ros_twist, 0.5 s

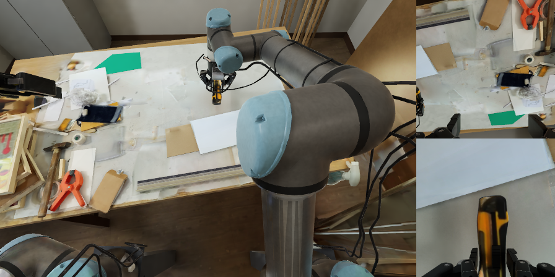R 695 -20 68, 0 0 -100, 3 100 0, 41. L 370 363 427, 49 -1 -87, 1 100 -1, 87. Camera 95 -1 755, 46 2 -89, 1 -100 -2

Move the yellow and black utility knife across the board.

right_twist: {linear: {x: -0.040, y: 0.153, z: -0.009}, angular: {x: -0.01, y: 0.01, z: -0.67}}
right_gripper: {position: 0.001}
left_twist: {linear: {x: 0.000, y: 0.000, z: 0.000}, angular: {x: 0.00, y: 0.00, z: 0.00}}
left_gripper: {position: 0.088}
